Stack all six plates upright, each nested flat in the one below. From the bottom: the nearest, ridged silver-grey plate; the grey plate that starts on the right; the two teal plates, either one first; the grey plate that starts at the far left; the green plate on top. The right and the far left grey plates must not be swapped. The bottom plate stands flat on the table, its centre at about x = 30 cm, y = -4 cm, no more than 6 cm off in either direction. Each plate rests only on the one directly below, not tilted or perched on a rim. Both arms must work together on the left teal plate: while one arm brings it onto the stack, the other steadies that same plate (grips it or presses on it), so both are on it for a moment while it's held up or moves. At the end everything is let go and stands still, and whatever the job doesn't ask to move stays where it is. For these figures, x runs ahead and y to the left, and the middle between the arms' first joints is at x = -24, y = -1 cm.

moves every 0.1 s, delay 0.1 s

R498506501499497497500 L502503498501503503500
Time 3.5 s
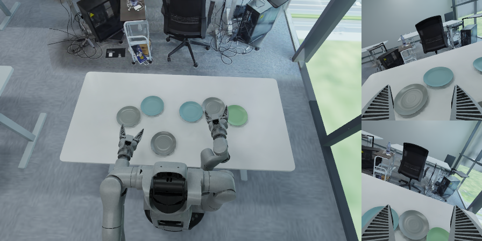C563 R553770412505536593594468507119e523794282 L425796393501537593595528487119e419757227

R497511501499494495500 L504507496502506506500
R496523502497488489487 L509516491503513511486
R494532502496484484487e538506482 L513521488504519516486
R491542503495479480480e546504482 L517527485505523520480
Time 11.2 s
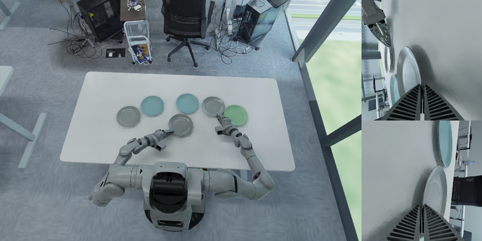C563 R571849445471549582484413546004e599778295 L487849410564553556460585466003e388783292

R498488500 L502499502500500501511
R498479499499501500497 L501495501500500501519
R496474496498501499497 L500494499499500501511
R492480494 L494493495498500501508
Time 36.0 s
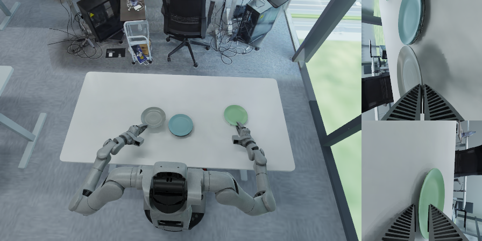C563 R608849427490549587496413549020e594779276 L443836415546556569469583453003e375766279

R502502499500500499486 L565495499500512502497
R501503498500500499495 L565495500500512501497
R500502499 L559496501501511501497
L554496503501510501497
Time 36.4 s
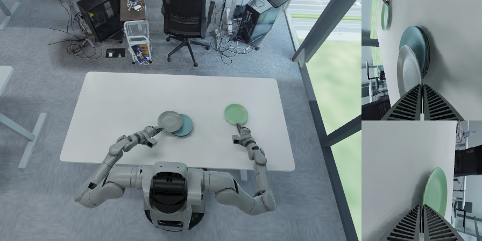C563 R608849427490548587496412548004e594780276 L471837410556559558460581457003e377771290

R501495499 L538501503501507501497
R501489499 L524506505501504501497
R500479499499500499497 L512512503
R497473498498500499497 L505513503
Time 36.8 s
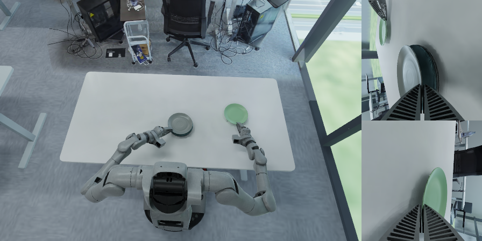C563 R607846427490549587495413549004e595779275 L486840410561559553455581461003e381776298

R493479497 L503505503500500501514
R491489496498500500497 L503497503499500502511e500500509
R496495497 L503492504493500508520e502501523
R501497499 L501490504488500513512
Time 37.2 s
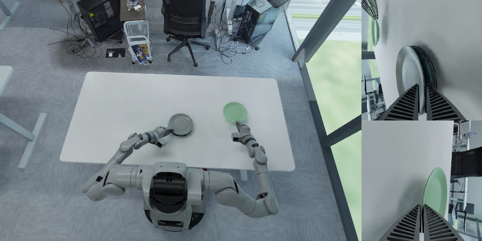C563 R604839426490551585495414551004e596777273 L487842409559563551453578459015e382778301

R503499500 L500487507488500514512
R503498500 L500488507489500514508
R503498500 L498487504495500508505
R503498500 L495486502e487484512
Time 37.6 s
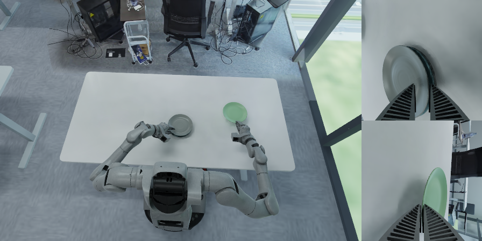C563 R604839426490551585495414551004e596777272 L486841409545581538439559447028e386779315

R502499500 L487490489503500498506e472474489
R501499500 L477488485505500496505
L471489471506500494511
L469489462506501493509
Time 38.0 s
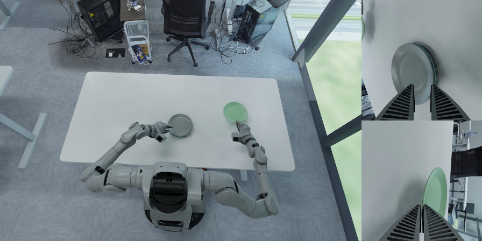C563 R604839426490551585495414551004e596777272 L480833408549575544443566451035e377770310

L474495456504502494511
L478499457503502494507
L486502465501501495507
L492505473499501497500
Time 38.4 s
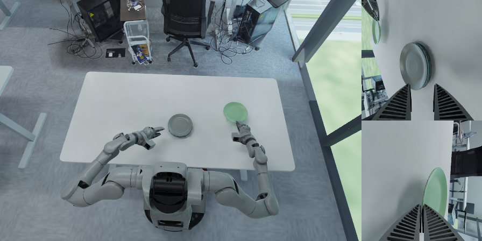C563 R604839426490551585495414551004e596777272 L468826398556565551449576459046e368756288

L497502487e499493488
L500503494
L501501498
hold
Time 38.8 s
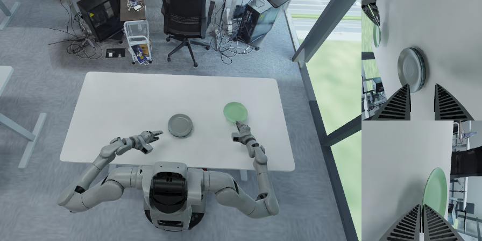C563 R604839426490551585495414551004e596776272 L466827393558565550450576459049e367753282

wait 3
R492499499500498500497
R485498497500497499497
R468496492500493499497
R457495488499491499497
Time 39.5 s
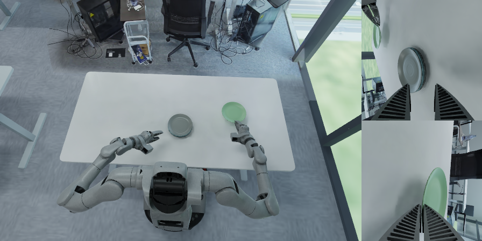C563 R600838425488551585493414551004e597776271 L466827393558565550451576459049e367753282

R445494485498488499497
R438493484498487499497
R435494483498486499497
R433496481498485500497
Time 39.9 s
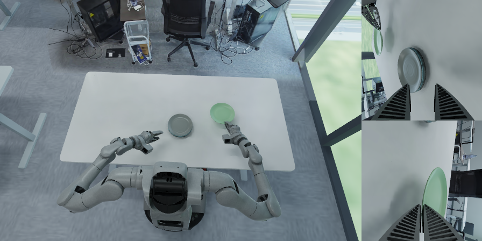C563 R579834421475553581484415550004e597774269 L466827393558565550451576459049e367753282

R433497481498485499497e498503501
R433499481498486499497e497505504
R433497485499486500497
R435497486500486499497
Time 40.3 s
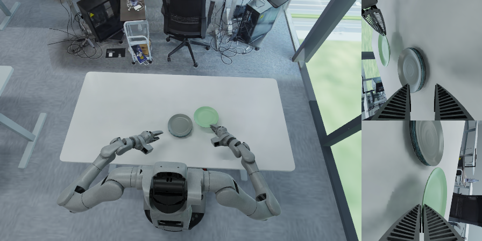C563 R552834414460556573474417549004e597774270 L466827393558565550451576459049e367753282

R436497486500486499497
R436498486499486499497
R443499489500488499497
R450498493501489500497
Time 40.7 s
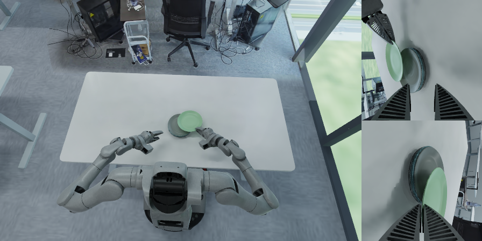C563 R526835408448558563464419545004e597777275 L466827393558565550451576459049e367753282

R465504496500492500497
R478508499501495500497
R489513500
R493514500
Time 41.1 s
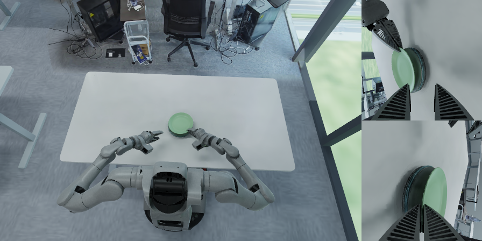C563 R514838406442558558459419542004e595780280 L466827393558565550451576459049e367753282

R496506501499499499514
R496497502498499498511
R495493501493499493520
R495492501488500487512
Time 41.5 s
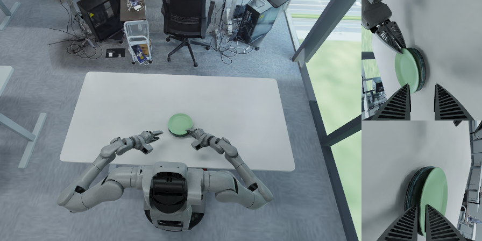C563 R513841406444562555456422544015e594782284 L466827393558565550451576459049e367753282

R496488505488500486512
R498488506489499486508
R502488504495499492505
R504486502
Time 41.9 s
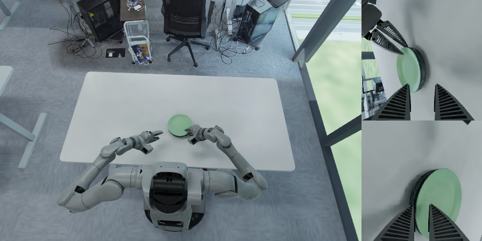C563 R513839405457580541443441557028e592784297 L466827393558565550451576459049e367753282

R513490490503500503506e525480482
R519491481504500505506e533472466
R529492470505500506512
R531491461506499508510
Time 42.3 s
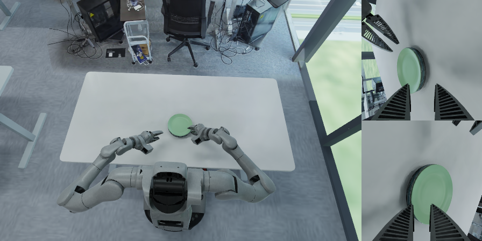C563 R519830404454575548447433553035e599777290 L466827393558565550451576459049e367753282

R528499454503498507512
R524503454501498507508
R516504465500499506507
R511505476500499504500
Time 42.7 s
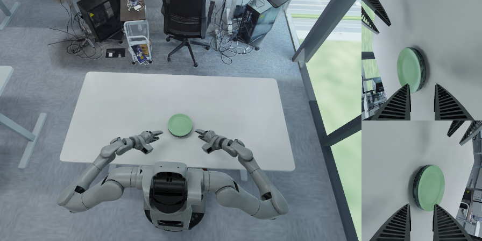C563 R531824393447565554453424545047e604766269 L466827393558565550451576459049e367753282

R506503489
R503504495
R501502499
hold
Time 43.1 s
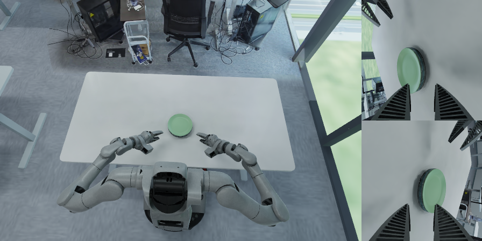C563 R532825388445563554455423545049e602765263 L466827393558565550451576459049e367753282

hold
hold
hold
hold
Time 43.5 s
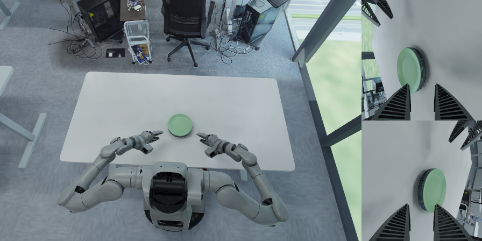C563 R533825388445563554455423545049e602765263 L466827393558565550450576459049e367753282

hold
hold
hold
hold
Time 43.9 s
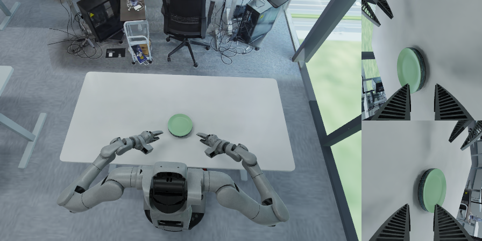C563 R533825388445563554455423545049e602765263 L466827393558565550450576459049e367753282

hold
hold
hold
